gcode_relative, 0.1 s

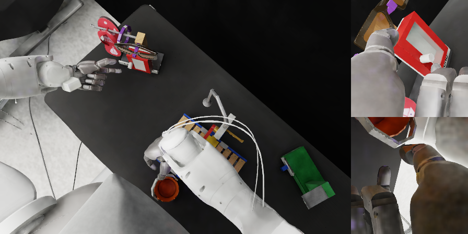R 225 72 122, -41 -42 -81, -19 -83 52, 25, tips -42 -82 195, -38 -113 194, -19 -80 96, 0 -82 92, 20 -87 81. L 380 421 144, 74 -67 4, 0 -6 -100, 64, tips -51 65 200, -49 139 200, -17 78 100, 1 80 93, 21 83 84. Camera 261 25 998, 15 14 -98, 68 -73 0

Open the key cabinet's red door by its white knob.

T1 G91 G1 X0.0 Y0.0 Z0.0 A0.0 B0.0 C0.0 S27.8
T2 G91 G1 X0.5 Y-1.4 Z0.2 A-0.5 B0.5 C0.5 S66.7
